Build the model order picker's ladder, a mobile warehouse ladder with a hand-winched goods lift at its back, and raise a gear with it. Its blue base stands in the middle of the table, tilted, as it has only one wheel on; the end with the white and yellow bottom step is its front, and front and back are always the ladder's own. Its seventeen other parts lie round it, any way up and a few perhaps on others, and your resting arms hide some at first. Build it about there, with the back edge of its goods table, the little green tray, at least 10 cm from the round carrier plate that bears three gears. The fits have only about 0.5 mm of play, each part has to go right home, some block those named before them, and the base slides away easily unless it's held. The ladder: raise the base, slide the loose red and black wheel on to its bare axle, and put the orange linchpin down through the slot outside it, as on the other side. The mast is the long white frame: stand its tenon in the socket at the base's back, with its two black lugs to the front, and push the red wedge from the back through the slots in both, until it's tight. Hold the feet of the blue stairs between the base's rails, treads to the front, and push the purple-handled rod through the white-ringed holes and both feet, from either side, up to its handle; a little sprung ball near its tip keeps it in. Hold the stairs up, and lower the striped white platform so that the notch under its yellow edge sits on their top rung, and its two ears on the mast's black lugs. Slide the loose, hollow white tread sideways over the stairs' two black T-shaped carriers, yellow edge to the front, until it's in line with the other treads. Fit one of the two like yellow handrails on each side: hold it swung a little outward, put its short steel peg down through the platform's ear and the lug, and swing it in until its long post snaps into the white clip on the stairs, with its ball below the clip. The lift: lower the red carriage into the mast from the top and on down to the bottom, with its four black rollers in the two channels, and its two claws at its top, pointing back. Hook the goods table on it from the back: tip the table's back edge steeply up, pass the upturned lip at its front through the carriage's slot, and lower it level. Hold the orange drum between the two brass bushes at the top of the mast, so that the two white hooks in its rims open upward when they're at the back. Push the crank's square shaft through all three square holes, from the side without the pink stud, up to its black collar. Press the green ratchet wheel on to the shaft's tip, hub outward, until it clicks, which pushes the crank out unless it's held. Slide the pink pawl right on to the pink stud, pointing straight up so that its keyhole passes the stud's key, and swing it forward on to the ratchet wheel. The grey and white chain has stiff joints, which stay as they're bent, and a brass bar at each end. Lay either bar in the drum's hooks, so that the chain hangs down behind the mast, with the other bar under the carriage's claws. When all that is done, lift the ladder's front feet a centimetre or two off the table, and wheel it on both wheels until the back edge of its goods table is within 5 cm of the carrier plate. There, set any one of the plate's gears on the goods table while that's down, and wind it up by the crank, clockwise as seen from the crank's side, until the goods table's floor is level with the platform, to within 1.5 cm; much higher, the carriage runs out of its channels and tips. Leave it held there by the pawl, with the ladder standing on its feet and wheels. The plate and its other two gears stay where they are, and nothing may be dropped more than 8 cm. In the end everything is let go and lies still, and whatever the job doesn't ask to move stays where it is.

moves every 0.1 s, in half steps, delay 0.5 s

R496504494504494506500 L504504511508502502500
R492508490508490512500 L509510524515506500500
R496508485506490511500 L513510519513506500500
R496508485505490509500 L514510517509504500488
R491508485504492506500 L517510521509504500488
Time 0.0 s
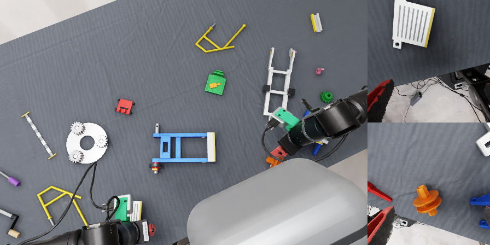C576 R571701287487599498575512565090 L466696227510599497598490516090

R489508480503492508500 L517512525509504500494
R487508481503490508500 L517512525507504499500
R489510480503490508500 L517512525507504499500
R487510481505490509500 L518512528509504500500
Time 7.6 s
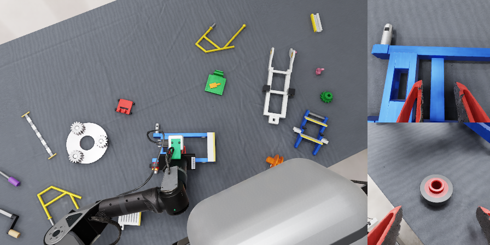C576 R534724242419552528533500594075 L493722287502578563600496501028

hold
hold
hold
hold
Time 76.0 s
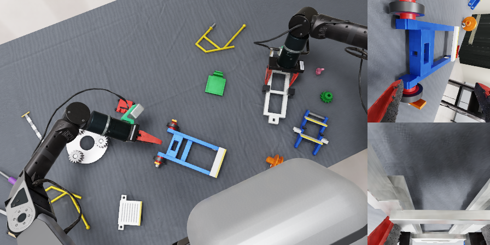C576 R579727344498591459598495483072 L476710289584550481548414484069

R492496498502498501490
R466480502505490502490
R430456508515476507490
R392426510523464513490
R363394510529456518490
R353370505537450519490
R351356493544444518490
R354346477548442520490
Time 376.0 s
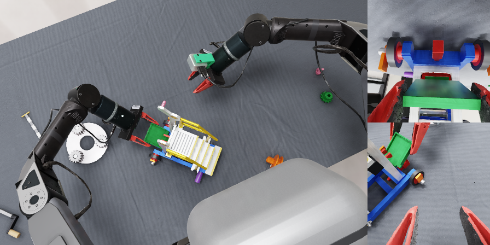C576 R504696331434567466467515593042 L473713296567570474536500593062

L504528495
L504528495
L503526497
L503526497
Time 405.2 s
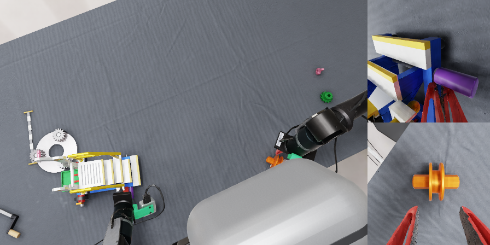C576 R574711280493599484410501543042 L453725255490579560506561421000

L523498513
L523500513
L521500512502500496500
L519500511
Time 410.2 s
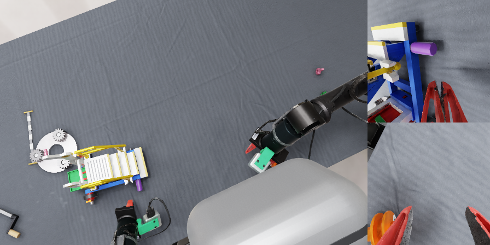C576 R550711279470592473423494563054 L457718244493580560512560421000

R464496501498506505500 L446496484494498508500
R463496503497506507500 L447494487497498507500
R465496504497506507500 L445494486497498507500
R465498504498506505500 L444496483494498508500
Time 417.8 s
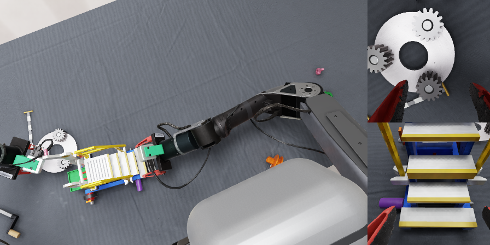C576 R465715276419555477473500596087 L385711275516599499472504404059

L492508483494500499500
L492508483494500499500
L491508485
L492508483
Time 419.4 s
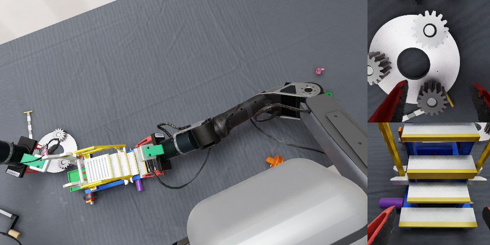C576 R465715276419555477473500596087 L387716276517599497471502404059

L491502485
L495502491
L496500494
L497500497
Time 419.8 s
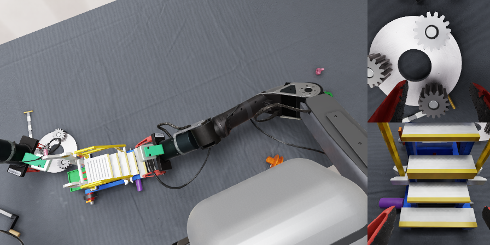C576 R465715276419555477473500596087 L387716276517599496471501404059

hold
hold
hold
hold
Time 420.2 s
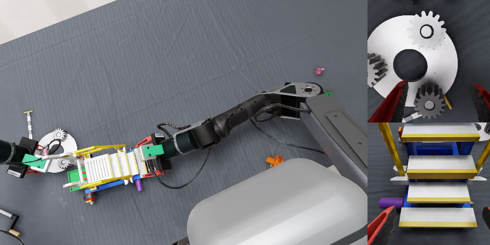C576 R465715276419555477473500596087 L387717275517598495471500404059

R493506497
R486510496
R484512493
R485510493
R487510494
R487508494501500498500
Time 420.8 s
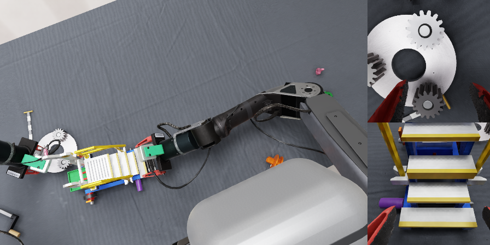C576 R464715276419555478473500596087 L387717275517598495471500404059

R489508495
R492504494
R493506497
R492506498
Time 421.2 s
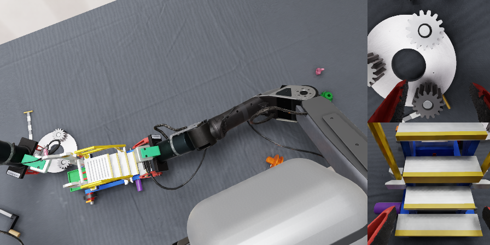C576 R461717275419555478473500596087 L387717275516598495471500404059

R492506498
R495506498
R495504496
R495504496
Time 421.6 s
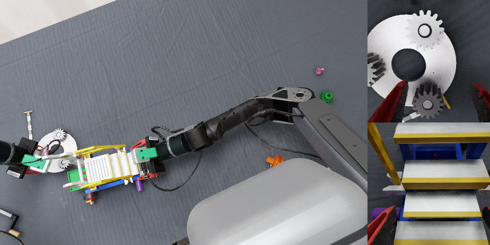C576 R459718274420555478473500596087 L387717275516598495471500404059

R495504498
R495504498
R495504498
R495504498
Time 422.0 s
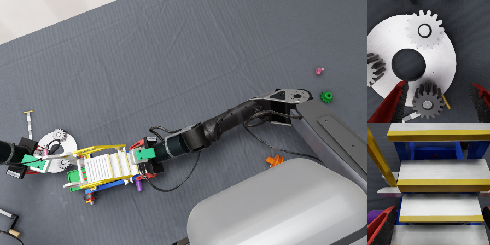C576 R458719274420555478474500596087 L387717275516598495471500404059

R495504498
R495504498
R495504498
R495504498
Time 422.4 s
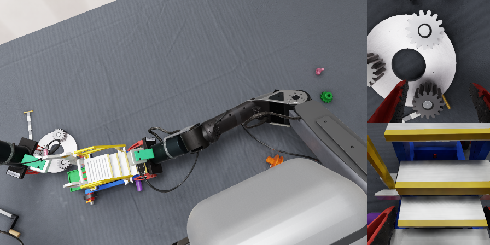C576 R457720274420555478474500596087 L387717275516598495471500404059

R495504496
R497502497498500499460
R499500497500500500460
R500500500500500500460
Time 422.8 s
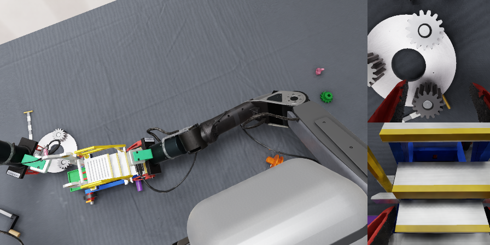C576 R456721274420555478474500596087 L387717275516598495471500404059

R500500500500498500460
R501500498500498500460
R500500500500500500460
hold
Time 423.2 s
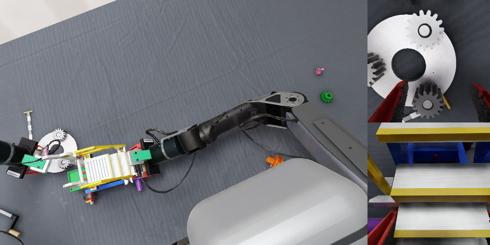C576 R456721274420555478474500596071 L387717275516598495471500404059

hold
hold
hold
hold
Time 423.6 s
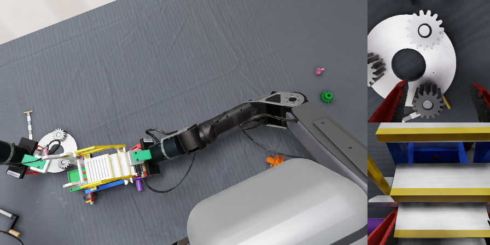C576 R456721274420555478473500596071 L387717275516598495471500404059

R501498498
R499494497500500496490
R498488499501500494490
R501482498502500492490
R504478500502500492490
R510478507502494496490
R515480516499492502490
R515478516500492504490
R506480516500490504490
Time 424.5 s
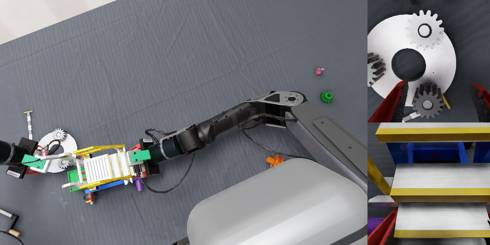C576 R456721274422559479474500597071 L387717275516598495471500404059

R498480519500486504490
R493480519500488504490
R494480517500488504490
R498480519500488504490
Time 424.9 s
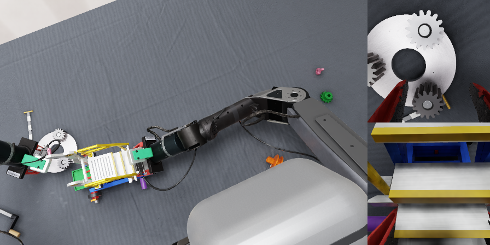C576 R460721276425562477471501596071 L387717275516598495471500404059

R500480520500490504490
R502480521498490504490
R503480521498490504490
R508480521500494504490
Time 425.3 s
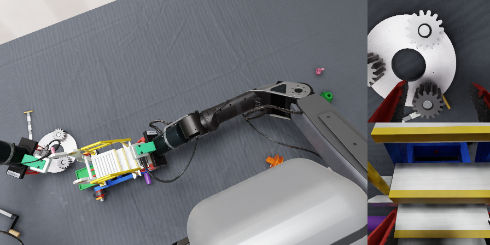C576 R461721279428562470463501593071 L387717275516598495471500404059

R512480521500496504490
R512480521500496504490
R515480520
R518480519
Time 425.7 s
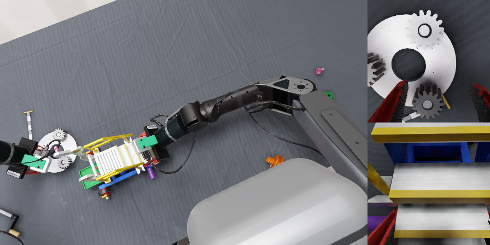C576 R463721283430562465456501590071 L387717275516598495471500404059

R520478518498498504490
R514478513
R514478513
R514478513
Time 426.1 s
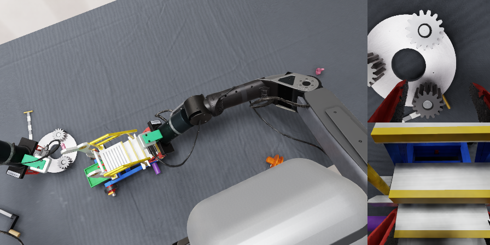C576 R467721286431562463454501589071 L387717275516598495471500404059

R519478515
R513478510
R514480513
R514480513
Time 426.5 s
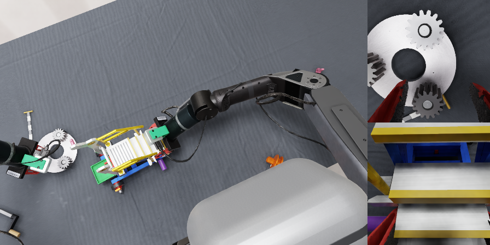C576 R471721288431562463453501588071 L387717275516598495471500404059

R519478515
R512478512
R514478513
R516480514
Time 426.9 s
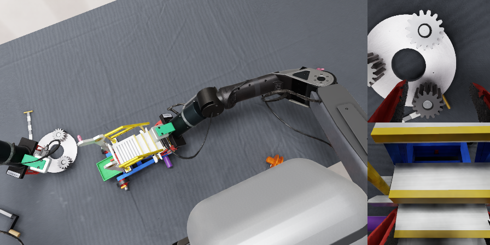C576 R476721291431562462453501588071 L387717275516598495471500404059

R519478515
R512478512
R512478512
R516480514
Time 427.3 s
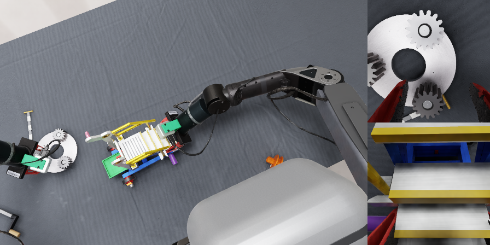C576 R480721293431562462453501588071 L387717275516598495471500404059

R519478515
R514478513
R514480513
R515480516
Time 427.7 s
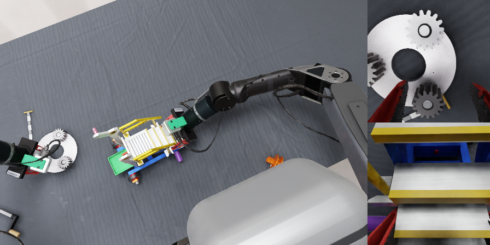C576 R484721295431562462453501588071 L387717275516598495471500404059

R519478515
R514478513
R514480513
R515480516
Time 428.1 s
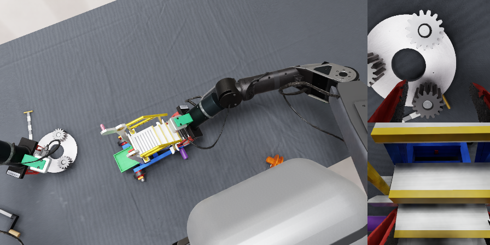C576 R489721297431562462453501588071 L387717275516598495471500404059

R518480517
R514480513
R514480513
R518480515
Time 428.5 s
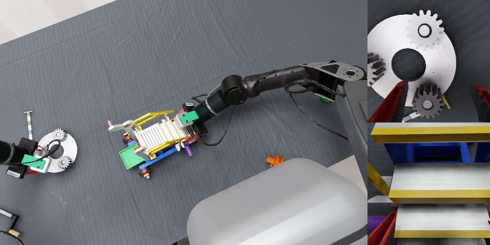C576 R493721300431562462453501588071 L387717275516598495471500404059

R519480515
R516480514
R512480512
R512480512
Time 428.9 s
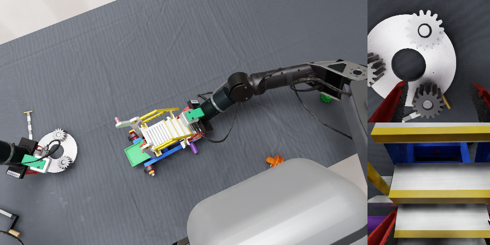C576 R497721302431562462452501588071 L387717275516598495471500404059

R510480511
R510480511
R508480510
R505480509
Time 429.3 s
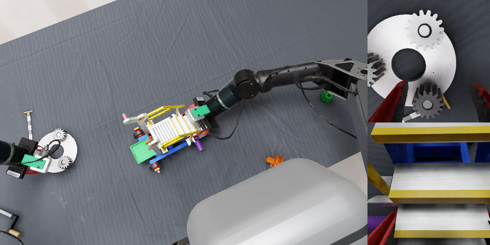C576 R501721304431562462453501588071 L387717275516598495471500404059

R505480504501502503490
R505480502501504503490
R505480502
R504482502498504504490
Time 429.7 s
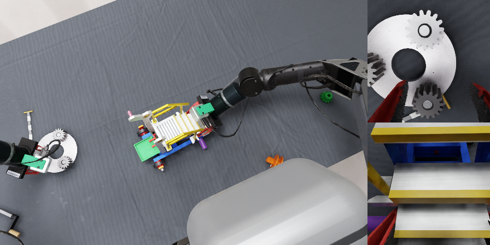C576 R504721306431561462453501588071 L387717275516598495471500404059

R502482501
R500482500
R500482500498504504490
R501482498
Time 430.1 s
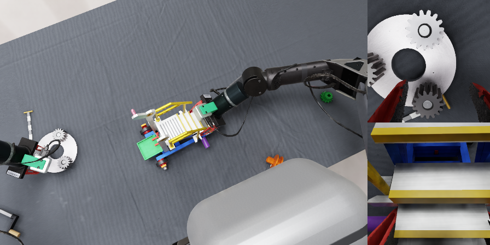C576 R507721306431562464454501589071 L387717275516598495471500404059

R501482498
R498482499
R496482498498504504490
R497482497498504504490
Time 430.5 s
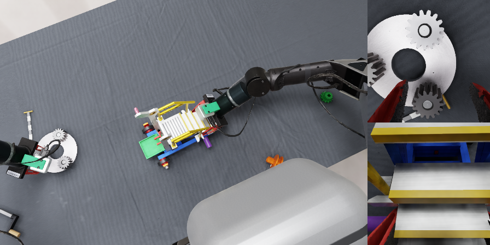C576 R508721307430562465455501589071 L387717275516598495471500404059

R497482497498504504490
R497482497498504504490
R497482497498506504490
R500482496498506504490
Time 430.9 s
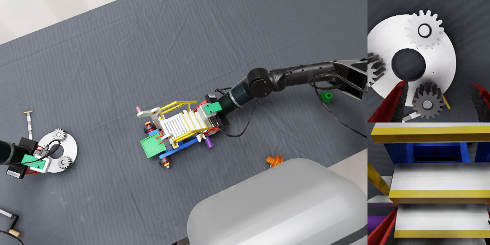C576 R509721307430562466457501590071 L387717275516598495471500404059

R499482497498504505490
R496482498
R494482499
R494482499
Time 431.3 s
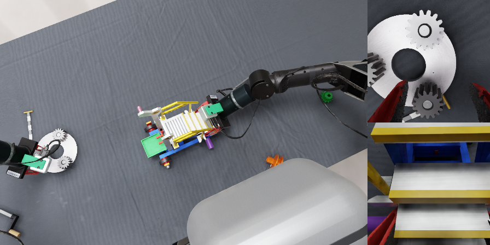C576 R510721306429562468459501591071 L387717275516598495471500404059

R494480499
R494482499
R492482498
R491484500
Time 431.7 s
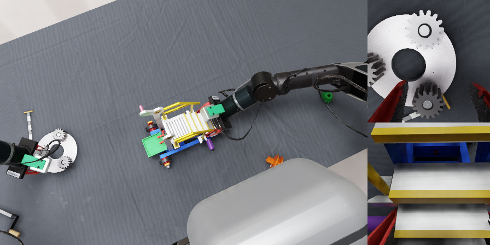C576 R511721306428562468460501592071 L387717275516598495471500404059

R491486500
R491488500
R491490500
R493492501
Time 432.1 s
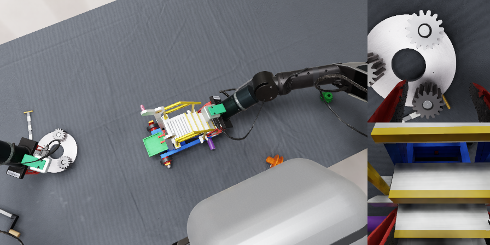C576 R512721306428562469461501592071 L387717275516598495471500404059

R493494501
R493494501
R496496500
R496498500
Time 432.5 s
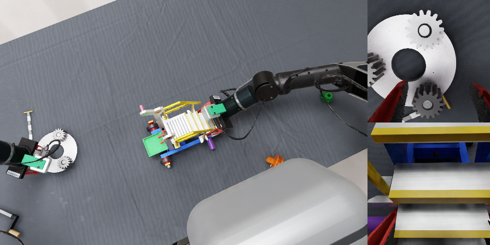C576 R512720306428561468461501592071 L387717275516598495471500404059

hold
hold
R504504502
R504504502
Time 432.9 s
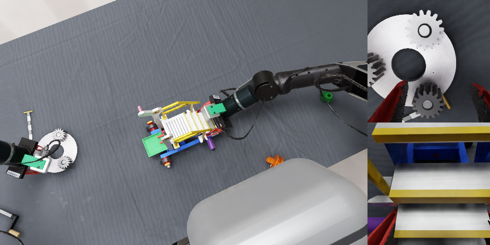C576 R511719306427561468461501592071 L387717275516598495471500404059

R504504502
R504504502
R504504502
R504504502
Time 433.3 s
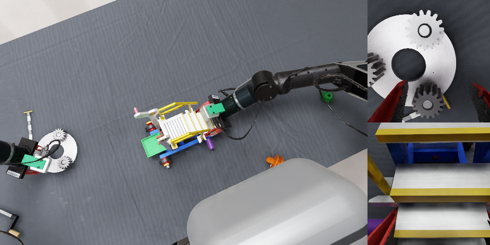C576 R510718306427560468461501592071 L387717275516598495471500404059

R504504502
R504502502
R508502497501506498490
R513502495503510499490
R515502491500510500490
R518502490500510500490
R518502490500510500490
R516502490502510501490
R515502491502510501490
R513502491500510500490
R513502491500508500490
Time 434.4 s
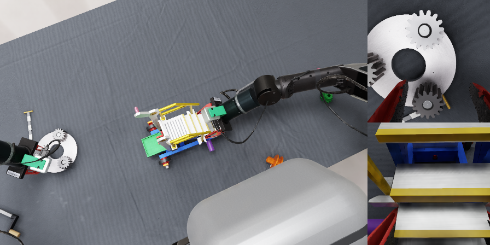C576 R511718304425561473467501594071 L387717275516598495471500404059

R513502491502508501490
R514502489502510501490
R514502489500510500490
R511502490500508500490
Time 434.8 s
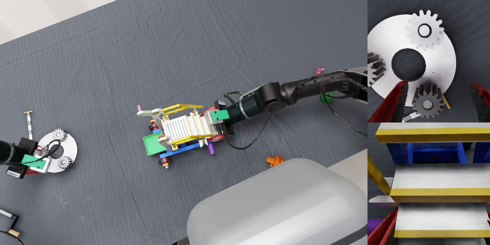C576 R513718302424561479474501596071 L387717275516598495471500404059

R511502490502510501490
R510502487502510501490
R512502488503510499490
R510502487501510498490
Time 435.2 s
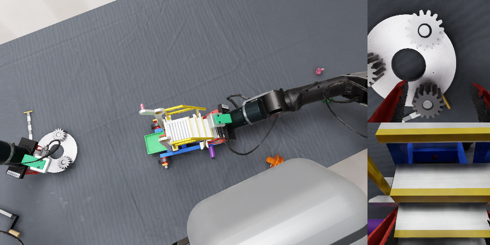C576 R515718300422561484480501598071 L387717275516598495471500404059

R511502485500512500490
R512502483502512501490
R512502483503512499490
R511502481503514499490
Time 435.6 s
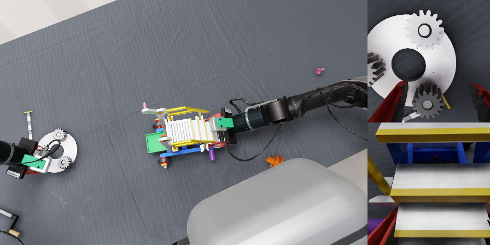C576 R516718297421561489487501599071 L387717275516598495471500404059

R507502479502516501490
R508502477502516501490
R506502477503518499490
R505502476503520499490
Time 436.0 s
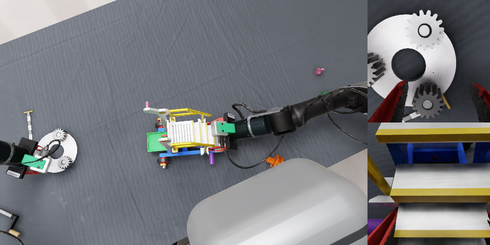C576 R517718294421561496496501600071 L387717275516598495471500404059

R503502475502520501490
R503502484502514501490
R501502483503514499490
R499500482503516499490
